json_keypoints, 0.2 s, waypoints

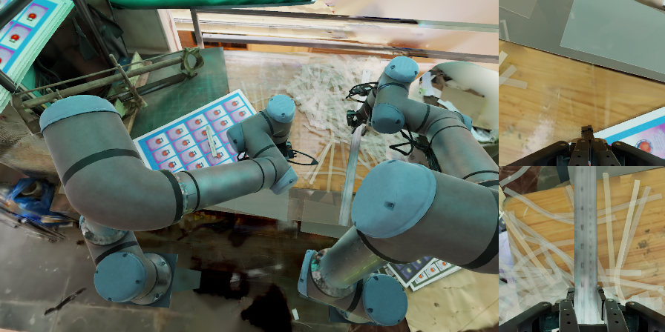R 540 -345 104, -1 0 -100, 21 98 0, 30. L 441 -45 45, 0 0 -100, -24 97 1, 0. Camera 17 9 965, 38 2 -92, 8 -100 1
{"right": {"points": [540.8, -344.9, 224.0, 534.6, -369.7, 104.1, 545.1, -320.6, 103.9]}, "left": {"points": [440.9, -45.4, 165.0, 438.2, -35.1, 45.1, 443.1, -54.5, 45.0]}}

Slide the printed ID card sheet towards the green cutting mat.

{"right": {"points": [540.6, -344.8, 223.8, 537.6, -354.8, 103.8, 541.9, -335.1, 103.8]}, "left": {"points": [433.0, -47.9, 150.2, 429.9, -37.7, 30.2, 435.4, -57.0, 30.1]}}
